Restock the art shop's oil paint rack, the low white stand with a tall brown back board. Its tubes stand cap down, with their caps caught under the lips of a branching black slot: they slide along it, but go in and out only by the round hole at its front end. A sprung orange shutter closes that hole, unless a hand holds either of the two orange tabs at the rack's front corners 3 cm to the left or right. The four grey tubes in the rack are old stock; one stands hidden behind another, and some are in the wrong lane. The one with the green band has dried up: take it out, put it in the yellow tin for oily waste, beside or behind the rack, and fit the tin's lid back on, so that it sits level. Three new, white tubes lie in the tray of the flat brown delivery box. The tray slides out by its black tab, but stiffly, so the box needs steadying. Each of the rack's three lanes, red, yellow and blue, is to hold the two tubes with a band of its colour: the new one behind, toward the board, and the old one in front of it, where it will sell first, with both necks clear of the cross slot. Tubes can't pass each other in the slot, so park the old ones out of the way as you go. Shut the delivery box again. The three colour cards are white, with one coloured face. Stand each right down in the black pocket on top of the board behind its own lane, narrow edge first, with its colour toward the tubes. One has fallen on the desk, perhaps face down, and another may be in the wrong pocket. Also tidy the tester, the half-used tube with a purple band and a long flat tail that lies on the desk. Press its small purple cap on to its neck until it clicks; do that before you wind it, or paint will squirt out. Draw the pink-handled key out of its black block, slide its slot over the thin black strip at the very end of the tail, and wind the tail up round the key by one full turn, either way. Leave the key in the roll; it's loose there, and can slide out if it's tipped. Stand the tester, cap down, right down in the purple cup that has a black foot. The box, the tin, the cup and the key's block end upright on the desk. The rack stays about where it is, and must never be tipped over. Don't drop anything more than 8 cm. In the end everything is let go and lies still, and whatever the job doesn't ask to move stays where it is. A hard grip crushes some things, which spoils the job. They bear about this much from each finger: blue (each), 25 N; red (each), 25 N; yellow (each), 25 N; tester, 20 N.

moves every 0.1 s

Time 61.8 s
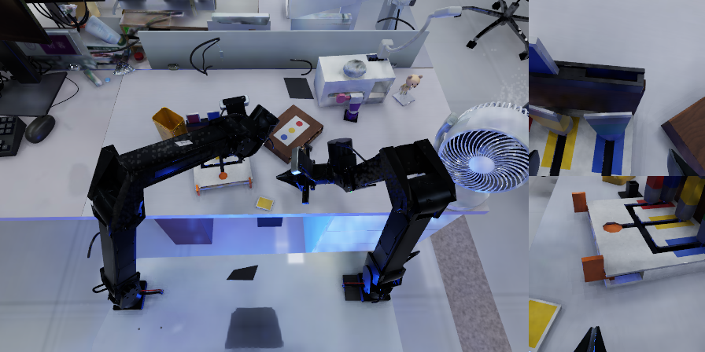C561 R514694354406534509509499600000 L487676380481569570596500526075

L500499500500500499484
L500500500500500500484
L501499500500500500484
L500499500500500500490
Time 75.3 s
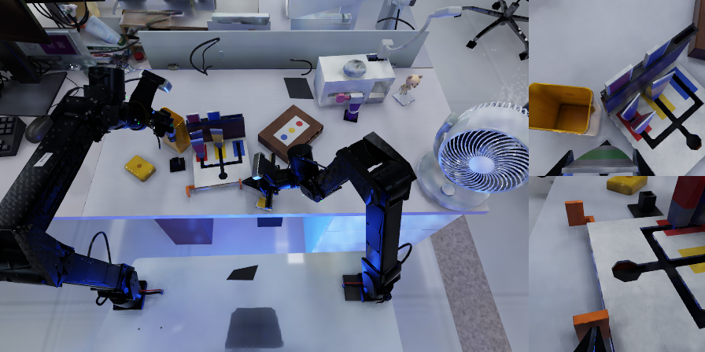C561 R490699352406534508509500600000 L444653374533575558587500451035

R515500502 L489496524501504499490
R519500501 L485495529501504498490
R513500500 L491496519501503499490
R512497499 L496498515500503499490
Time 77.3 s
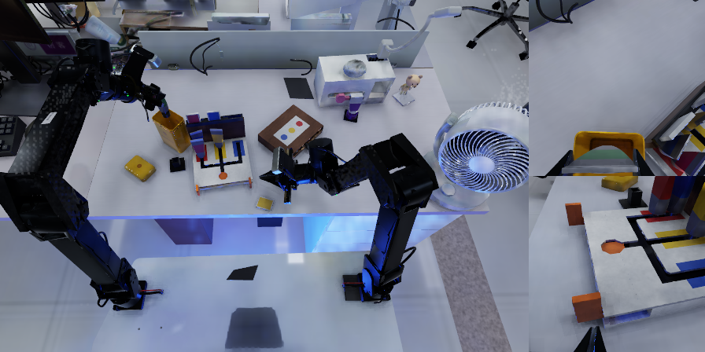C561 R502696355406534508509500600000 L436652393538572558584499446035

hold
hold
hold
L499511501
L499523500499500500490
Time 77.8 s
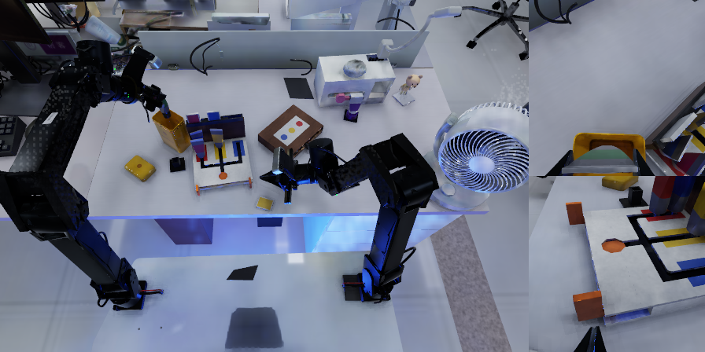C561 R503696355406534508509500600000 L436653393538571559584499446035

L499532500
L500532501
L500530502
L500526502
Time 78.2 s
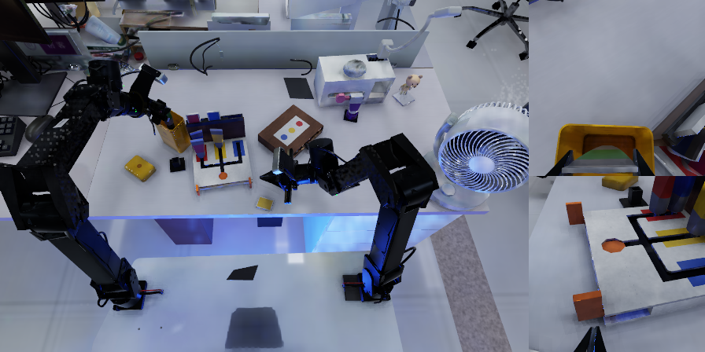C561 R503696355406534508509500600000 L436667393538573557584498446035

L500520501
L499516501
L500514501
L500513500
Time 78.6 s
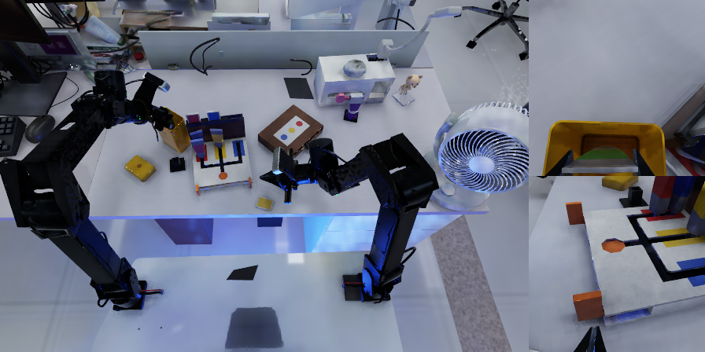C561 R503696355406534508509500600000 L436673393538572558584499446035

L500511500
L500508500
L500507500
L500508499
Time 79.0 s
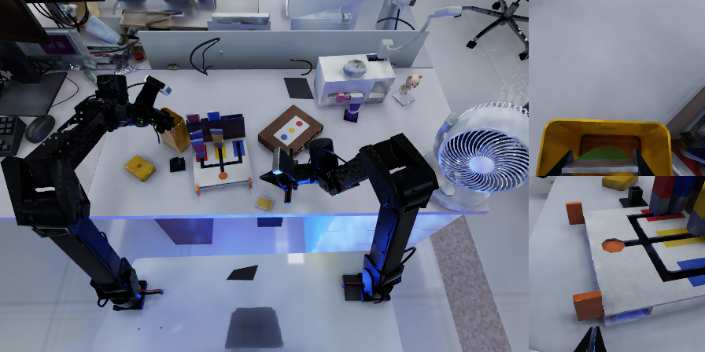C561 R503696355406534508509500600000 L436676393538572558584499446035

L500510499
L500508499
L501505500
L500502500
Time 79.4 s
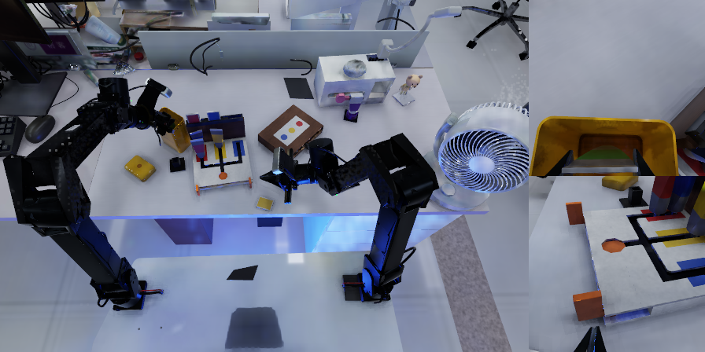C561 R503696355406534508509500600000 L436678393538572558584499446035

L500502499
L500502498
L500502498
L501501499
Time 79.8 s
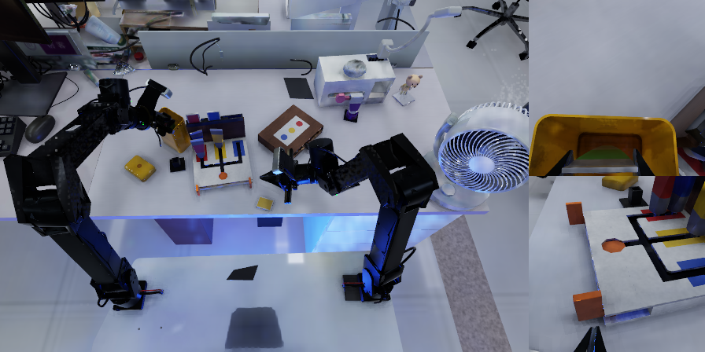C561 R503696355406534508509500600000 L436679393538572558584499446035

hold
hold
L500500500500500500514
L500500500500500500512
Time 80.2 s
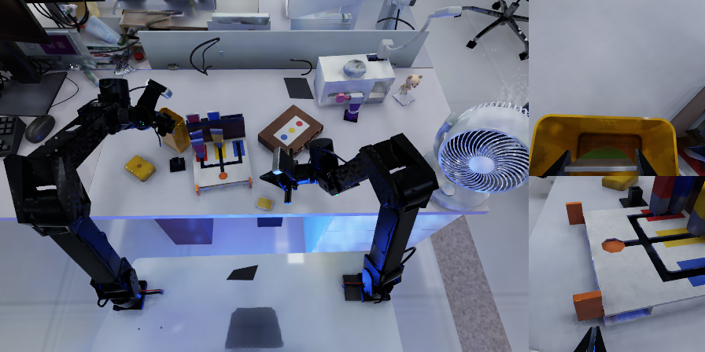C561 R503696355406534508509500600000 L436679393538572558584499446042

L500500500500500500508
hold
hold
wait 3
L500485499
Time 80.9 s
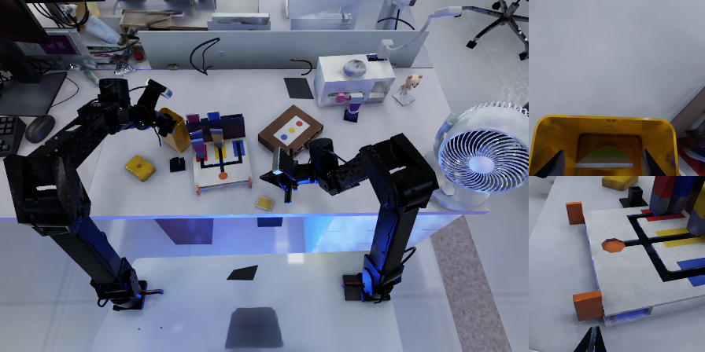C561 R503696355406534508509500600000 L436678393538572558584499446046

L500470499
L495467493498489499500
L490473487495477499500
L483491480492466499500
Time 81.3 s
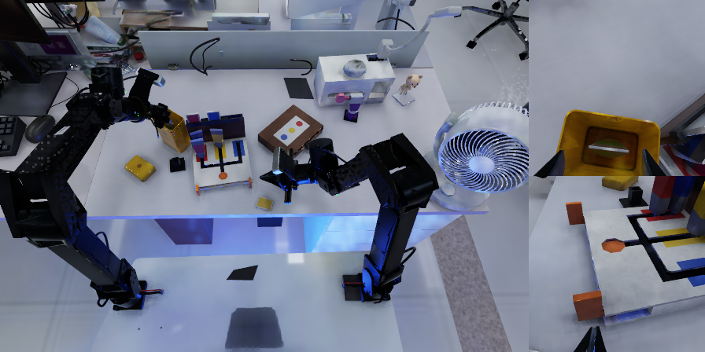C561 R503696355406534508509500600000 L434667390528573562592497461046

L479505476490460498500
L475516474490457497500
L474520474491456498500
L473525473492456499500
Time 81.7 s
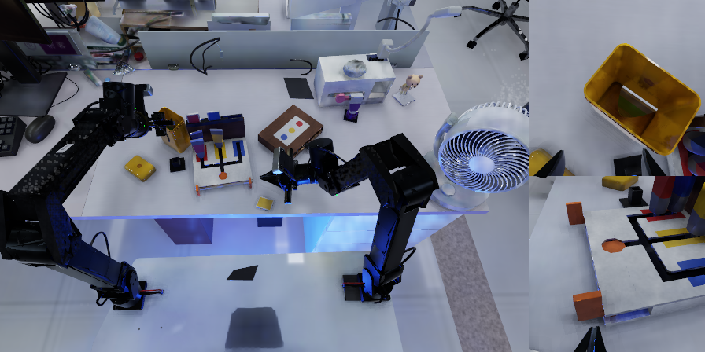C561 R503696355406534508509500600000 L427673380499581559599493511046

L473528472492456499500
L473532471492456499500
L473535472493456499500
L476537474493459500500
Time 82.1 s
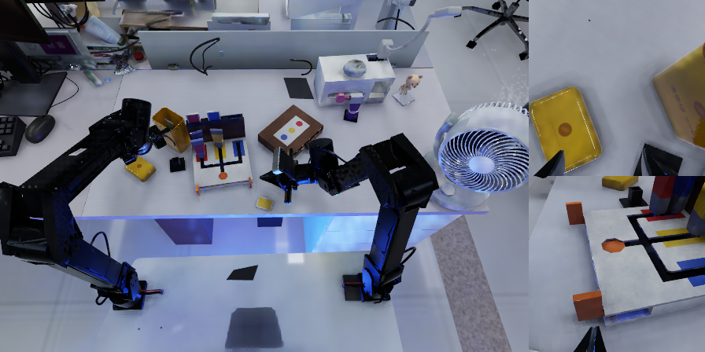C561 R503696355406534508509500600000 L420685370474586543580495559046

L480536477493462500500
L484525483495472501500
L488516488497481501500
L492506494499490502500
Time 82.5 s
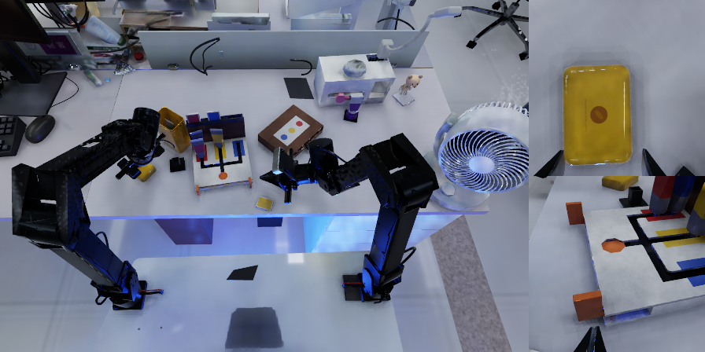C561 R503696355406534508509500600000 L416694365465589528559498581046

L494502496499495503500
L495500497499498503500
L495500497499498503500
L495500497499499503500
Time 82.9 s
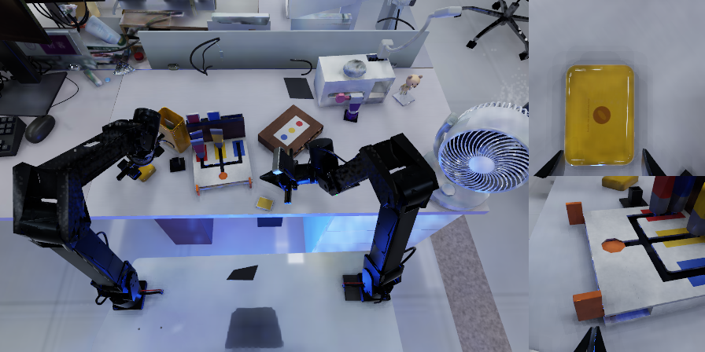C561 R503696355406534508509500600000 L416694365464589528557498582046

L495500497499499503500
L497500498
L498501498
hold
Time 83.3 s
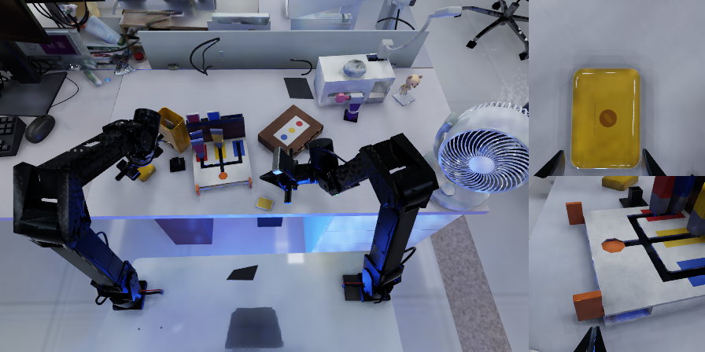C561 R503696355406534508509500600000 L415694364462588527556500583046

hold
hold
hold
L500500500500500500534
L500500500500500500534
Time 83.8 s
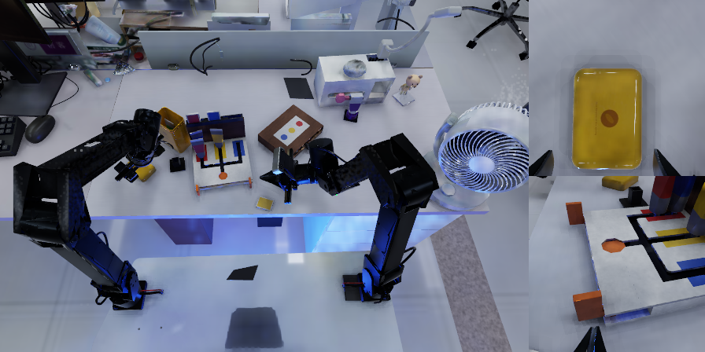C561 R503696355406534508509500600000 L415694364462588526556500583068

L500500500500500500520
hold
hold
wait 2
L496509503
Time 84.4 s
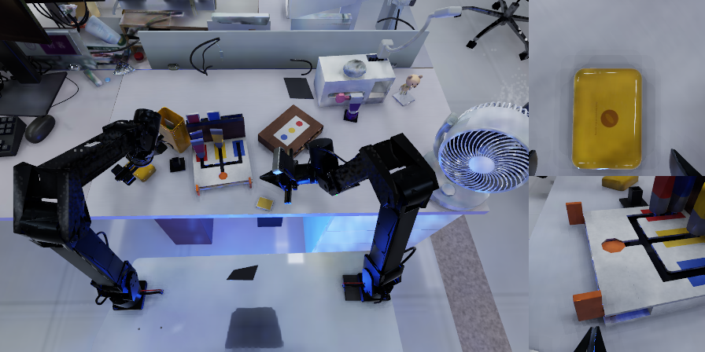C561 R503696355406534508509500600000 L415695364462588526556500583079

L493516506
L494514506
L496510506
L496510506
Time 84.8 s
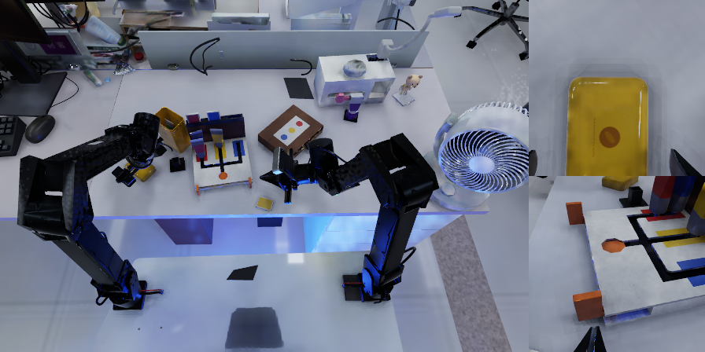C561 R503696355406534508509500600000 L412700366461588526556501583079

L496510505
L498507504
L499506504
L499507504
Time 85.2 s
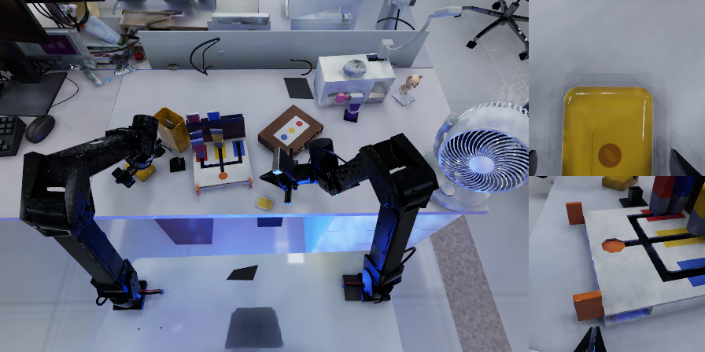C561 R503696355406534508509500600000 L411703366460588526556501583079

L499507504
L499507504
L499506504
L500504503
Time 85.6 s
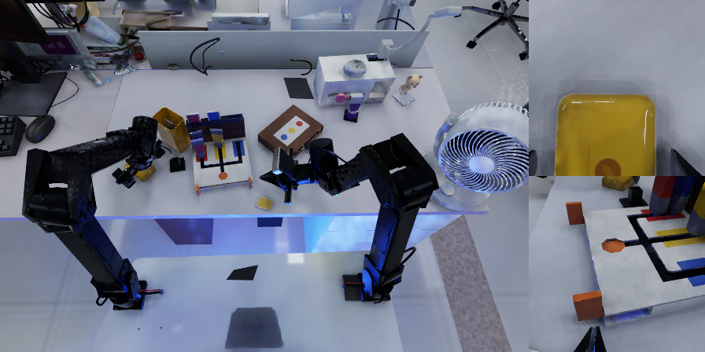C561 R503696355406534508509500600000 L410705367460588526556501583079

L501502502
hold
hold
hold
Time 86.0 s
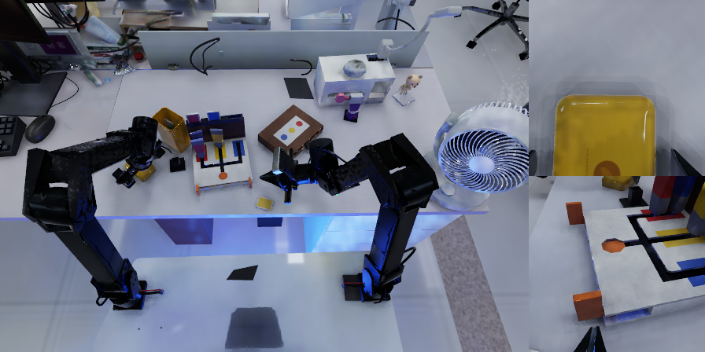C561 R503696355406534508509500600000 L410705367461588526556500583079

hold
hold
hold
hold
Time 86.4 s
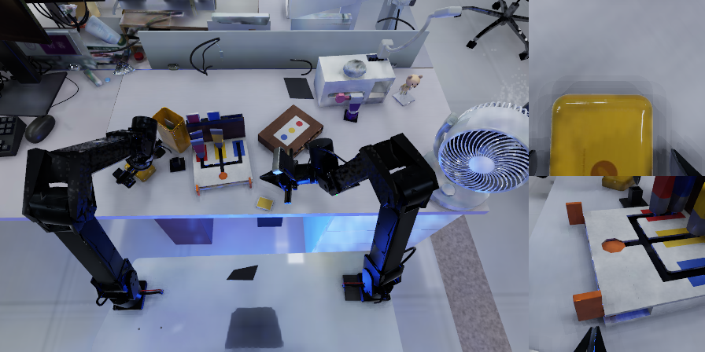C561 R503696355406534508509500600000 L410706368462588526556500583079

L500500500500500500492
L500500500500500500492
L500500500500500500484
L500500500500500500484
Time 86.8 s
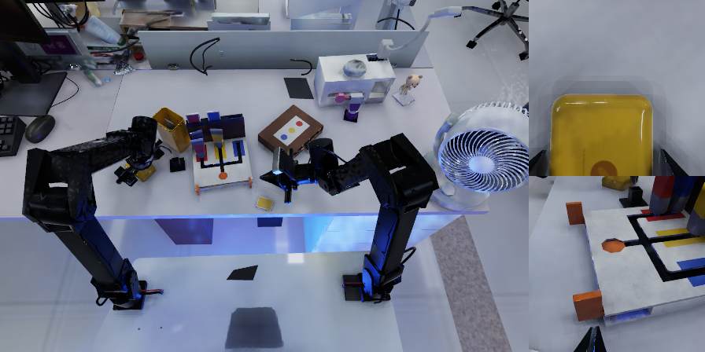C561 R503696355406534508509500600000 L410706368462588527556500583063

L500500500500500500484
L500500500500500500484
L500500500500500500484
L500500500500500500492
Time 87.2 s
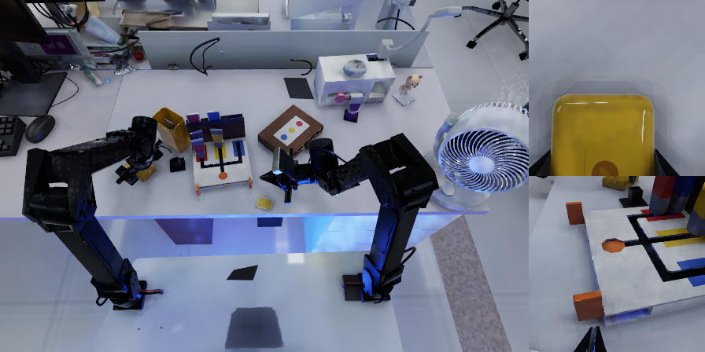C561 R503696355406534508509500600000 L410706368462588527556500583058

L500500500500500500492
L502490496500500500492
L505481492
L514467485
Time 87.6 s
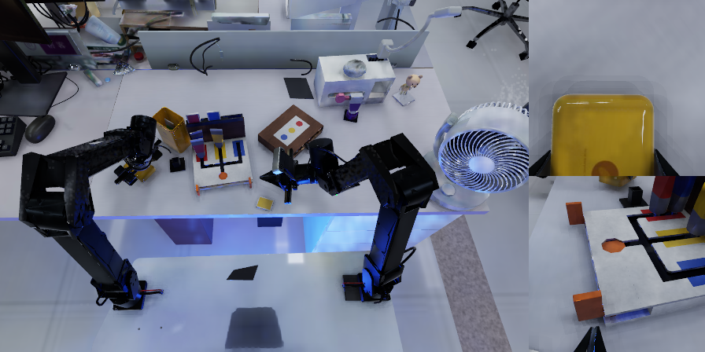C561 R503696355406534508509500600000 L412702365462589526557500582058

L522460481
L526455488
L525454496
L525455508
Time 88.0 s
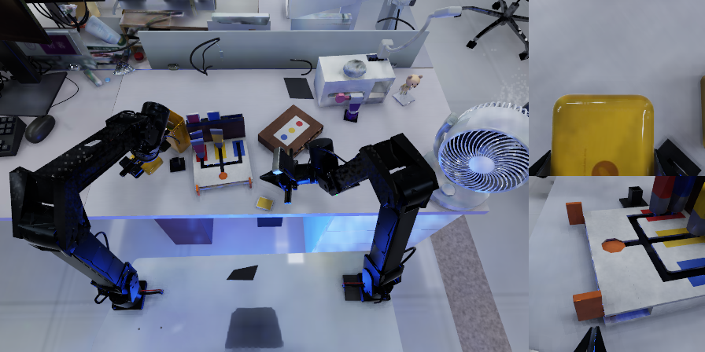C561 R503696355406534508509500600000 L423685365463589528558499582058

L525457515
L521469520
L516478521
L513484521
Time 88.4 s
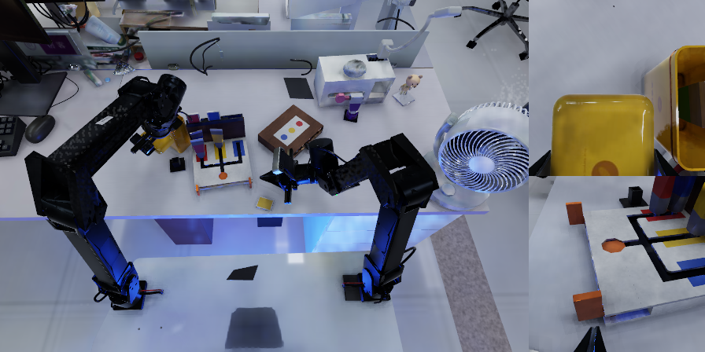C561 R503696355406534508509500600000 L431674373463589527557499582058

L510488522
L508493520
L506495518
L505495514
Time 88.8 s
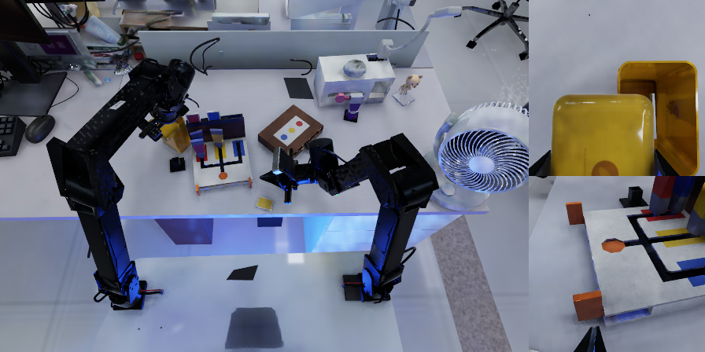C561 R503696355406534508509500600000 L435672383463589526557500582058

L503495511
L501496506
L499498505
L498499505
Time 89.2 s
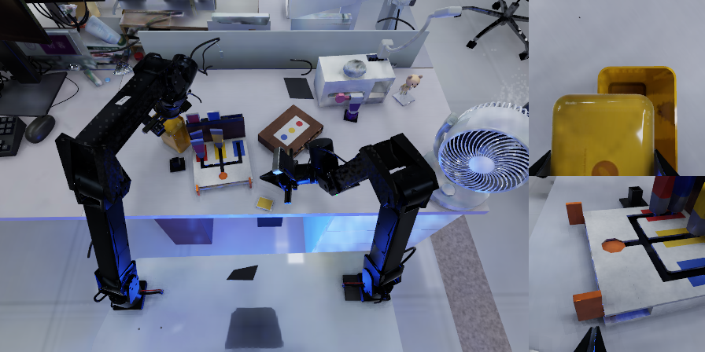C561 R503696355406534508509500600000 L436672386463589526557500582058

L498501506
L499500507
L498500508
L498500507
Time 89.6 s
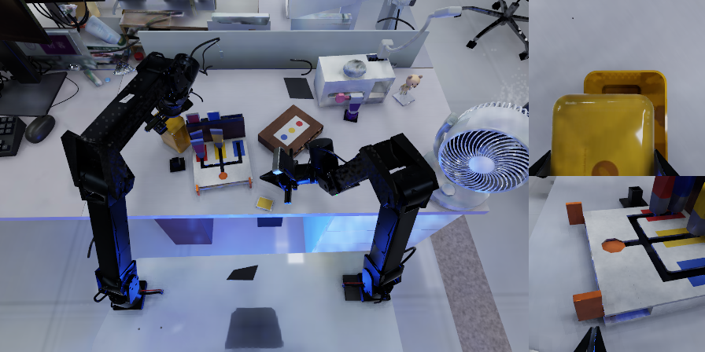C561 R503696355406534508509500600000 L436674388462589525557500582058

L497498505
L498497503
L498496501
L498497500
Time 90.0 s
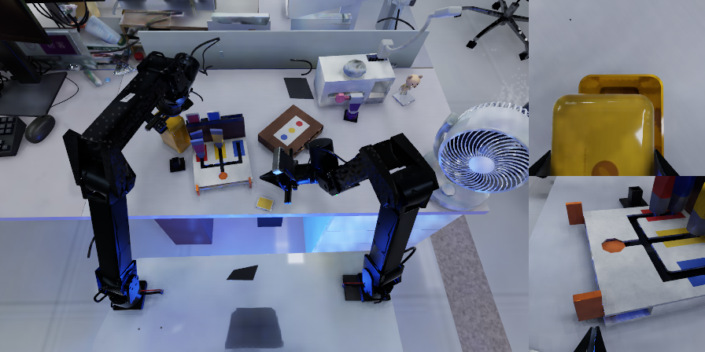C561 R503696355406534508509500600000 L436674389462589526557500583058

L498497500
L498497500
L498497500
L499497500
L500498500
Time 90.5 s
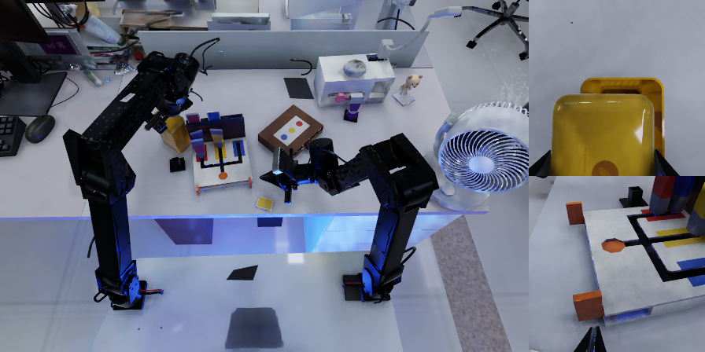C561 R503696355406534508509500600000 L436674389461588526556501583058

hold
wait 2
L499500504
L499501508
L499503511
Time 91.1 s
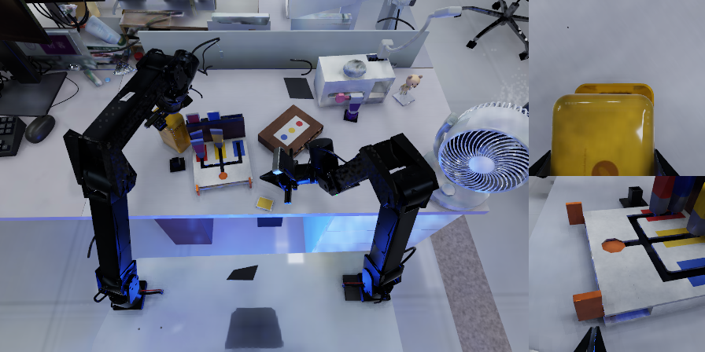C561 R503696355406534508509500600000 L436673391461588527556499583058

L498506510499500499490
L499505506
L500507502
L502509500
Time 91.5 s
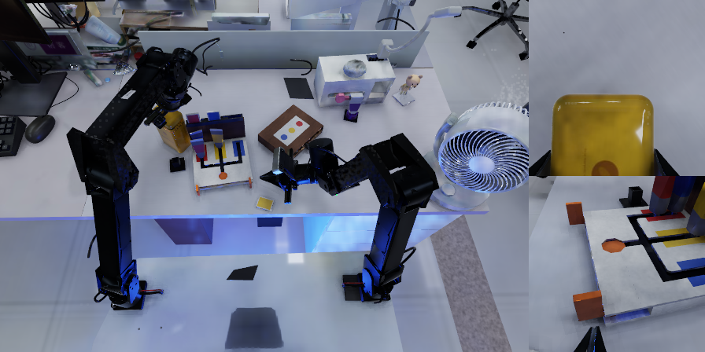C561 R503696355406534508509500600000 L435674393461588527556500583058

L502510500
L502509501
L502509501
L502509501
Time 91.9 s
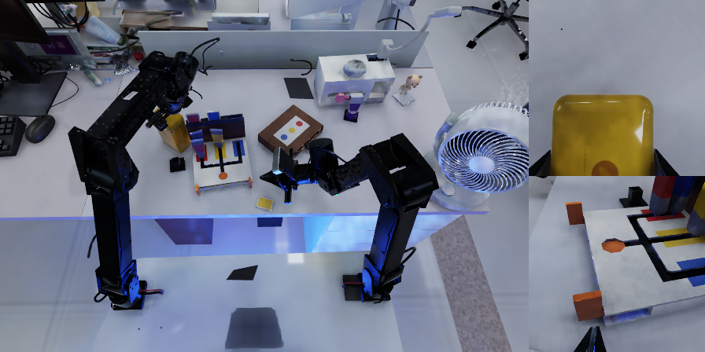C561 R503696355406534508509500600000 L435676393461588527556500583058

L502507500
L502504500
L502502500
L502502500
L502502500
L502502500
L502502500
L502502500
L501502500
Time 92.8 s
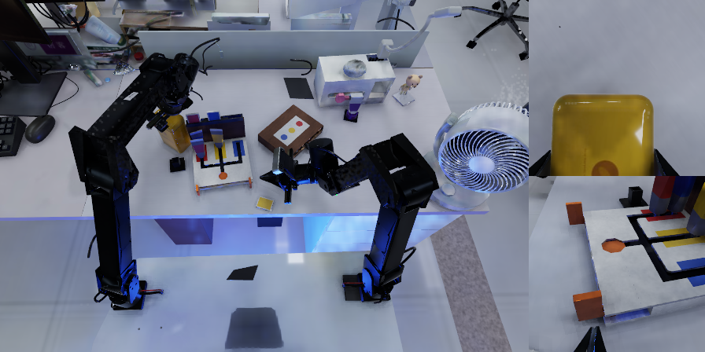C561 R503696355406534508509500600000 L435677393461588527556500583058

L501501500
L502501500
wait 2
R500500500500501499530 L501501500500500500523
R500500500500501499530 L501501500500500500523
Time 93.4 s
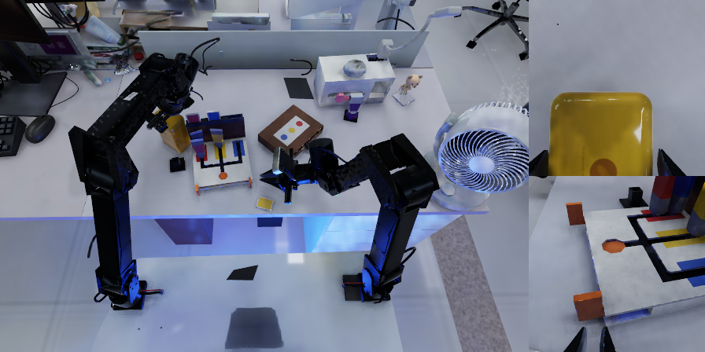C561 R503695355406534508509500600018 L435678393463589527556499583071

R500500500500501499520 L499500500500500501515
L498500500
L498500500
L497500500
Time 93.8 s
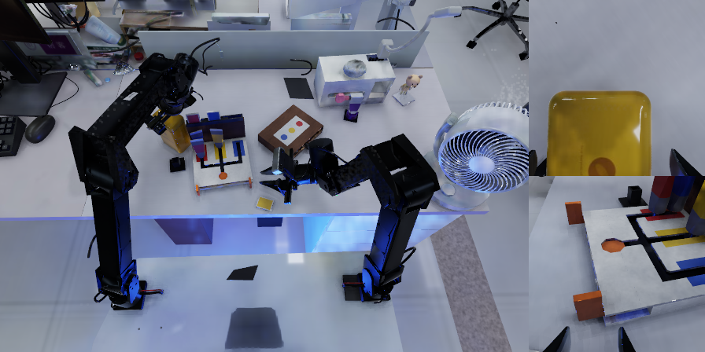C561 R503696355407535509509500600029 L435678393463589527556499583080

L497500500
L505485496
L513471492
L528466501502509500500
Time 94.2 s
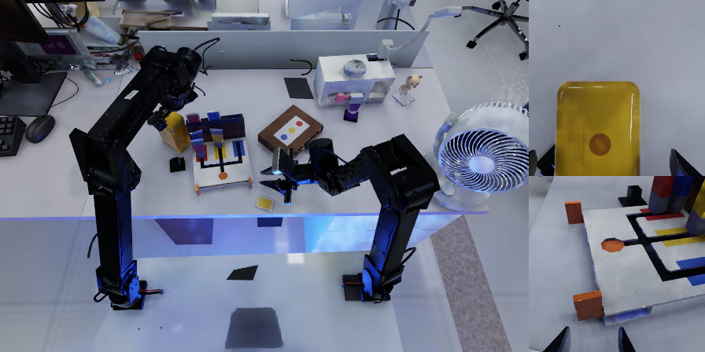C561 R503696355407535509510500600029 L439670393463588529558498581080

L539470511503517501500
L548481520503524502500
L552487522504528502500
L554495522504529502500
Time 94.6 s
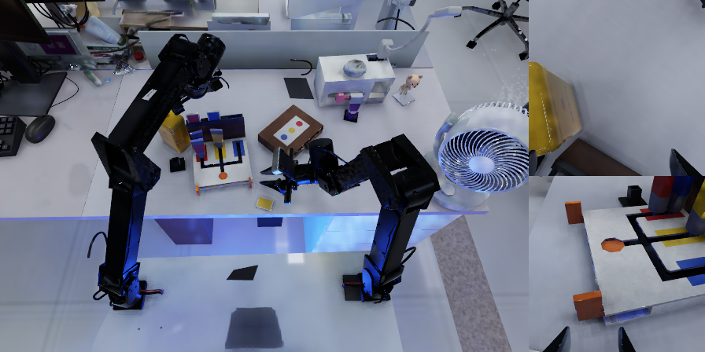C561 R503696355407535509510500600029 L457663401472585544579495561080

L558498523505530501500
R510500506500504499500 L561505520506531501500
R519500511499509498500 L562509518506531501500
R535497521498516496500 L562512516507532500500
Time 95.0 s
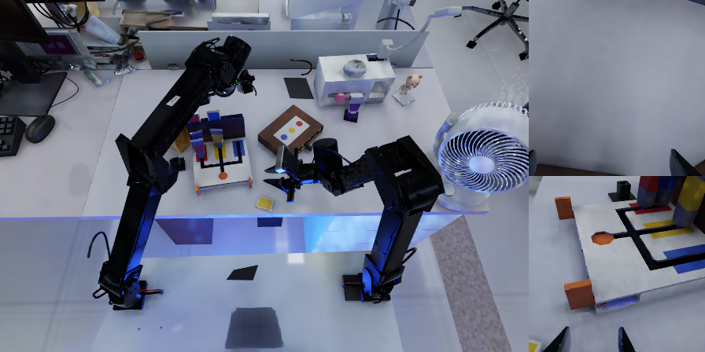C561 R506695356408536513514500599029 L476666408487582555595495531080

R546495528497521494500 L562516514507532500500
R552494531496522494500 L561519510508533499500
R553496529495521494500 L561520507509533499500
R553500529495520494500 L560523502509535499500
